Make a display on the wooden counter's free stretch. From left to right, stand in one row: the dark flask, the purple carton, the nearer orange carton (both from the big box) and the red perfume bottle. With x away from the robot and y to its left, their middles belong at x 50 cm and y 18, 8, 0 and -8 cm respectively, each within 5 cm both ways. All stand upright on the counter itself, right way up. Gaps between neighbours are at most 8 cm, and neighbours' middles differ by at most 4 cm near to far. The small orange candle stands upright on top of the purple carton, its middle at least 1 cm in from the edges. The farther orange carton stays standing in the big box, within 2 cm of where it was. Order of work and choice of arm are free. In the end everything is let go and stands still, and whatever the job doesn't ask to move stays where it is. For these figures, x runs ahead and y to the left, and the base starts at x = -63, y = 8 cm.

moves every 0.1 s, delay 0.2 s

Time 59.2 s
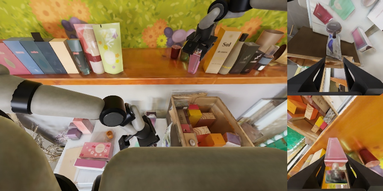C546 R563562371512598513429499570048e591500282 L513615298548586516465502594050e424519277

Re495495500 L504521500
Re495495500 L503515500
L501513499e508502510
L501511501e509500510
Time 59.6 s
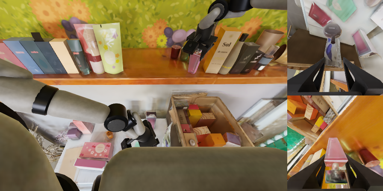C546 R563562371512598513429499570048e591500282 L512623299547586517465501594050e427522281

L501509503
L502507503
L501506501
L501506501
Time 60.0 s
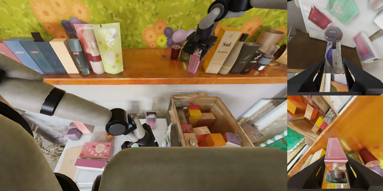C546 R563562371512598513429499570048e590500282 L512628298547587516466501594050e429524284

L501505502
L501506501e506500506
L501506502e506499506
L500503501
